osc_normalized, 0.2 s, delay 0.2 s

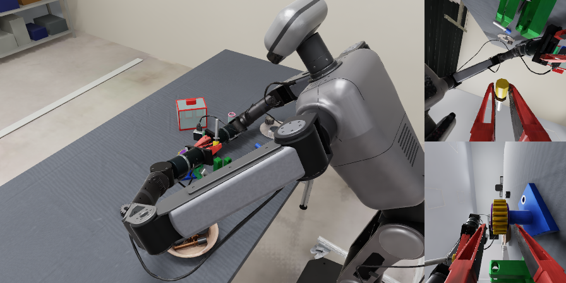R 434 22 79, 20 98 1, 0 1 -100, 49. L 320 82 199, -14 -98 -15, 95 -9 -30, 20. Camera -140 808 906, 42 -66 -63, -84 -54 0

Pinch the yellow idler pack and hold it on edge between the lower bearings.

[0.000, 0.014, 0.000, 0.000, 0.000, 0.000, -0.11, 0.000, 0.000, 0.000, 0.000, 0.000, 0.000, 1.00]
